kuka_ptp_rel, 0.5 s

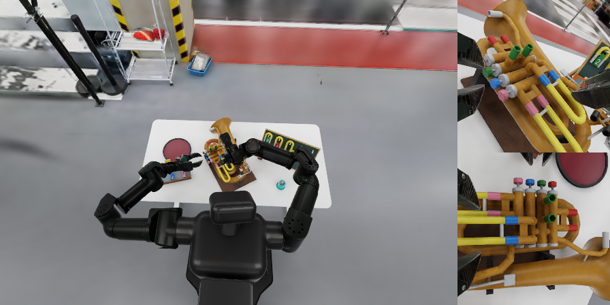R joints -81 -26 83 -97 -138 46 -70, 453 32 185, 33 19 -93, 50 -87 0, 59. L joints -10 71 -31 -115 8 5 -25, 476 196 147, 54 -61 -58, -80 -15 -59, 24. Camera -147 -10 1415, 47 3 -88, 5 -100 -1

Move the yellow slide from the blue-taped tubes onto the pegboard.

R: PTP_REL {A1 1.02, A2 1.25, A3 0.94, A4 2.52, A5 3.26, A6 0.05, A7 2.76}
R: GRIP(59.5)
L: PTP_REL {A1 -1.86, A2 -3.24, A3 -1.20, A4 0.95, A5 -2.15, A6 1.48, A7 -1.35}
L: GRIP(23.5)
